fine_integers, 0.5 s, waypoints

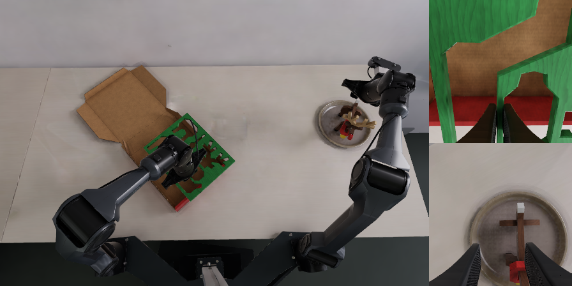R 467 -501 192, 40 -15 -91, -45 -89 -5, 39. L 238 69 105, -2 -4 -100, 66 -75 2, 6. Camera 7 -11 956, 37 -1 -93, -2 -100 0
46659,-50057,19203,29271,-7119,6644,3854,23793,6930,10451,29100,10948,-496,567

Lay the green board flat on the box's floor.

46077,-51980,20222,28940,-6834,6896,3904,23789,6924,10454,29096,10950,-500,0
